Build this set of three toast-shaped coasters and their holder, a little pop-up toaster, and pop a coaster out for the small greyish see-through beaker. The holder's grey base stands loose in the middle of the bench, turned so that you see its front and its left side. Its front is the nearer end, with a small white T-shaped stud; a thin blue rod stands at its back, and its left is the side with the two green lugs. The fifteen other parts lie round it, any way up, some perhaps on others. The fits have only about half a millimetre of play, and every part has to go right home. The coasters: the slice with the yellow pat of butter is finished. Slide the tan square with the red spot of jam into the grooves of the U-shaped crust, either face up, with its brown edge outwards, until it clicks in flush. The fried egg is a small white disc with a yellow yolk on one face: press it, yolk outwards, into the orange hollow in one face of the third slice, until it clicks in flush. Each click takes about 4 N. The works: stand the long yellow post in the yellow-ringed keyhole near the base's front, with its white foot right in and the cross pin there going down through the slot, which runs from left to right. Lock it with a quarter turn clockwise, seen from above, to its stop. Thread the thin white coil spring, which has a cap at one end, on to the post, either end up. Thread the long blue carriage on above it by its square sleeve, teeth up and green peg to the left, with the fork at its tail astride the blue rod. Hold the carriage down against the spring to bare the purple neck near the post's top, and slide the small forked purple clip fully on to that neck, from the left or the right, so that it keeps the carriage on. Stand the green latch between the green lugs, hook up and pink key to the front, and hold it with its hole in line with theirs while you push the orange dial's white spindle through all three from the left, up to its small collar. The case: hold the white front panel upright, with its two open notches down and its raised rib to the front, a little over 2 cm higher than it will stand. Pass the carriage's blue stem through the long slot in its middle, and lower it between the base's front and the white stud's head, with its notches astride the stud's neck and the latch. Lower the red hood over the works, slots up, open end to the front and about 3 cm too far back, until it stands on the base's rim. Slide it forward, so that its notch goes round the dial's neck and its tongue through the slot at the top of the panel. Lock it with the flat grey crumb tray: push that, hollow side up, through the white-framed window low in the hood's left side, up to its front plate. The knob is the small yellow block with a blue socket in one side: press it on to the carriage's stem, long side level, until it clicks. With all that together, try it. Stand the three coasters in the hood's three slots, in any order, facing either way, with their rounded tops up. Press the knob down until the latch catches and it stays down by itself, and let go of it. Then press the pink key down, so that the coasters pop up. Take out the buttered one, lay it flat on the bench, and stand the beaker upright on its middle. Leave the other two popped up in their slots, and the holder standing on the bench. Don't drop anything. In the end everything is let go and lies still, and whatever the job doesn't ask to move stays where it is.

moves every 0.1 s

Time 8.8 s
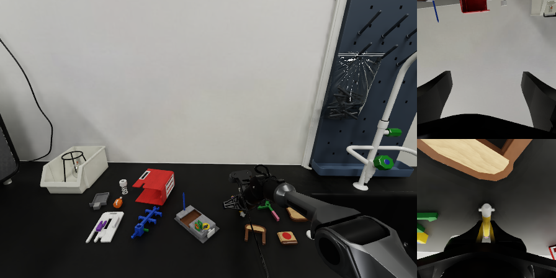C523 R527631395487581557403501477011 L423593299511505599401491512086

hold
hold
hold
hold
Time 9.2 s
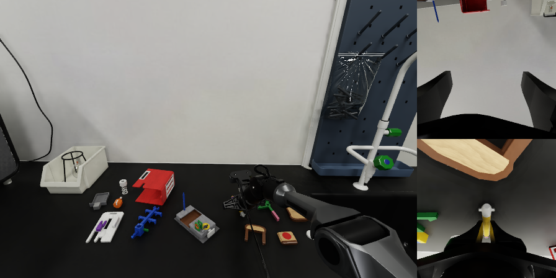C523 R527631395488581557403501477011 L423593299511505599401491512086

R500488500 L502489503496500496460
R500477499 L504479505492501492460
R496464499502499501490 L506471508491501491471
R493454499505498502490 L507466510493501491490
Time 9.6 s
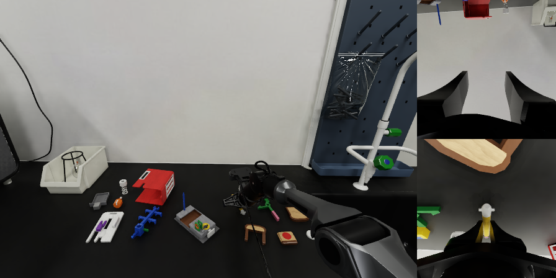C523 R527627394488582556403502477011 L424589301512514598401497512044

R490448499508498503490 L508469511494502492500
R482442498512496503490 L511467515493502491500
R475439496515495502490 L514463519492503490500
R472442496520493501490 L518459524492503490500
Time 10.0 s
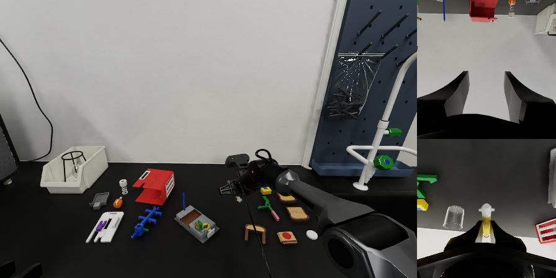C523 R522611393484575564404503473011 L427581306515523596401506514043

R472447497523492500490 L520457527492503490500
R472452498525492500490 L521458529493502491500
R472453498525492500490 L520458530494501492500
R472452498525491501490 L520459532495501492500
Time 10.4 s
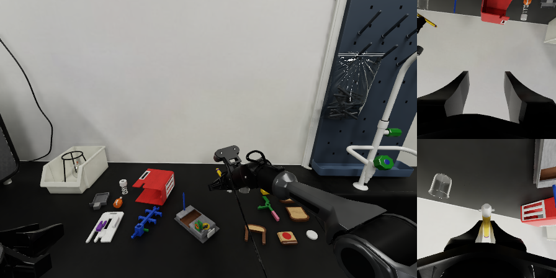C523 R513601392479562576407511466011 L432572314519531593402515515043

R470451498526490502490 L520459532496500492500
R469450498526488504490 L521460533497500492500
R468450497526488505490 L521460532497500492500
R468451496525487505490 L520461533498500493500
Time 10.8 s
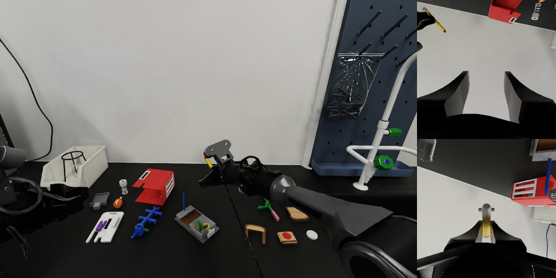C523 R503590391469543585411518459011 L439563326522536591404524513043

R467451494525487505490 L520461532499500493500
R467451493525486506490 L521461532500499492500
R467451492525485506490 L522460532500499491500
R469454492524485506490 L521461531501498491500
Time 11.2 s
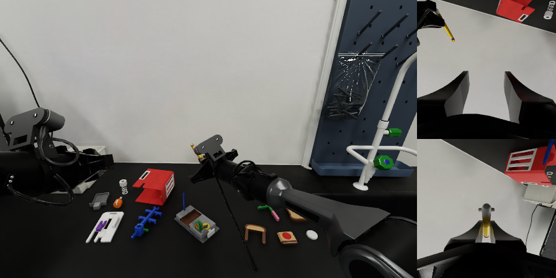C523 R492577389455519587417528451011 L447555341523541588406532509043

R470458492522485507490 L519461530501498492500
R477468494516488506490 L513467518503498494500
R479470495516488507490 L512467517503498494500
R478468494518487508490 L513464520503498493500
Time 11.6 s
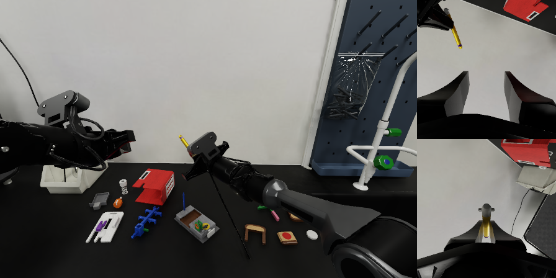C523 R485571387443503582424535445011 L452552351523543588408538505043

R484472496514490507490 L510466513504499495500
R486471495515489508490 L510466514504498494500
R486471495516488508490 L512465516504497493500
R490474496513490508490 L509465510505498494500
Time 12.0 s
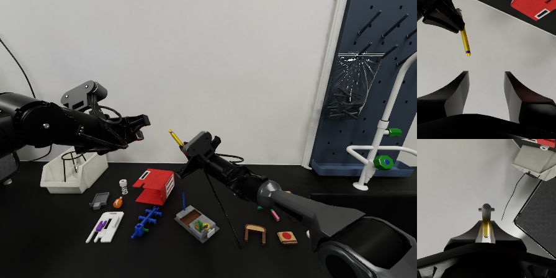C523 R479566386434491575429540442011 L456550360522543587409542502043

R492476496512491507490 L507466509505498494500
R494476497512491507490 L506466508506498494500
R495476497512491508490 L507464508506497494500
R498479497509493507490 L504465501506498495500
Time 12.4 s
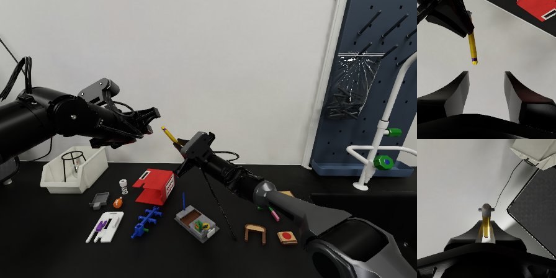C523 R475563385427480565434546440011 L459549367521544587411547498043

R498479497507495507490 L502465498506498496500
R498478498506496508490 L501464497506499496500
R498477498506497508490 L501464496507499496500
R498478497505497508490 L500464495507499496500
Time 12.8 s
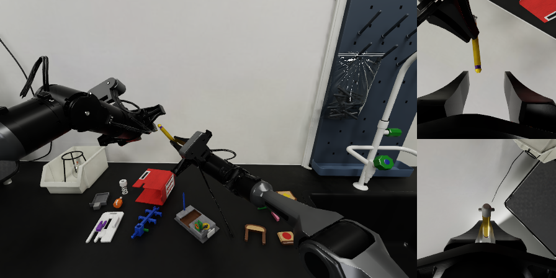C523 R472561385424474560436549440011 L461550372521545587413548496043

R498479497504497507490 L500464494507499496500
R497480496504497507490 L500462493507499496500
R497480496504497507490 L500462492507499496500
R499481496503497507490 L499461490507499497500
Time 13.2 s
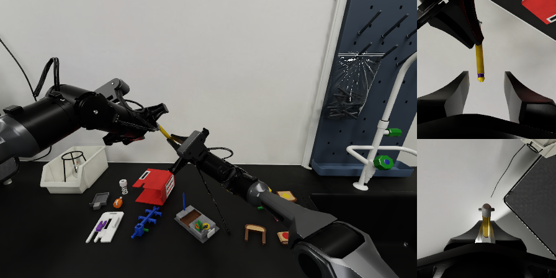C523 R470559384423470556437551441011 L462550375520545587414550494043

R501482497502498507490 L498461488508499497500
R504484498501499506490 L497461485508500498500
R504484499500499506490 L496460484508500498500
R505484499500500506490 L496460484508500498500
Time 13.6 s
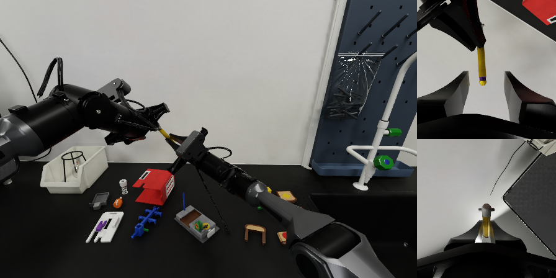C523 R469559384422468555438551441011 L463550376520545587414551493043

R505485499500500506490 L496460484508500498500
R505487499500500505490 L496465485507500499500
R504489499500500504490 L497473488506500499500
R503491499 L498486494503500499500
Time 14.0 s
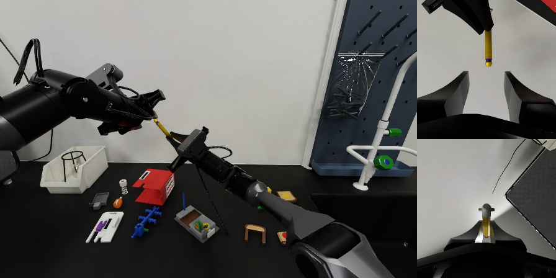C523 R470557384424466555436548440011 L462541372520539590415552497043

R502493499 L499496498
R502494499
R501495499 L500502501
R501496499 L500502501
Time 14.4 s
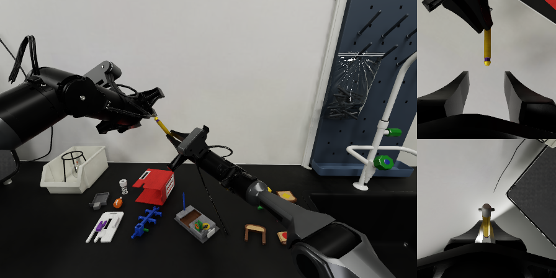C523 R470556384424465555435548441011 L462540372520539590415553497043

R501498500 L500502501
L500502501
hold
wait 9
L501505510504503502500
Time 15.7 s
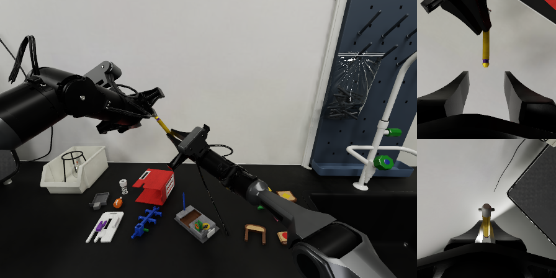C523 R471555384424465555435548441011 L462540372521538590415553497043

L501509520507505504500
L503511525509506505500
L503512526509506505500
L504508521506504503500
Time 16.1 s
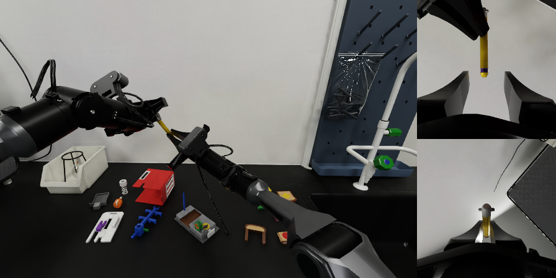C523 R471555384424465555435548441011 L463544379524533591413549505043

L504503517504502502500
L505501514
L504496513
L504494511503501499500
